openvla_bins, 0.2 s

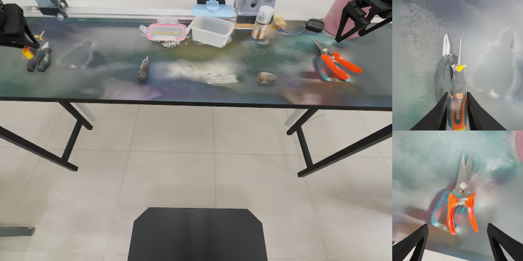R 415 -257 463, -5 42 91, 94 -30 18, 77. L -437 -227 457, -8 9 99, 99 -13 9, 24. Base. Camera 363, 2 -49 -87

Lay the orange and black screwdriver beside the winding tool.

128 128 128 128 128 128 199 145 132 124 129 129 129 0 128 128 128
